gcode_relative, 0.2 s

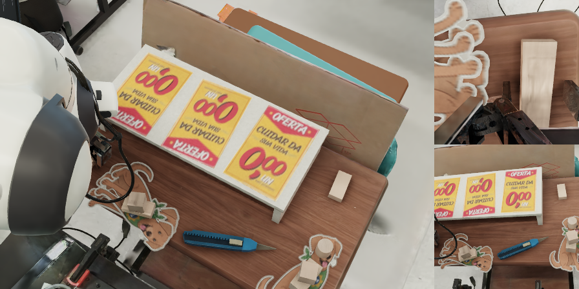R 475 278 15, 0 0 -100, 4 100 0, 55. Camera 173 -236 962, 43 28 -86, 55 -83 0

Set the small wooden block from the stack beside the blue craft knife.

G91 G1 X-1.4 Y-4.2 Z20.7 A0.0 B0.0 C0.6 S55.1
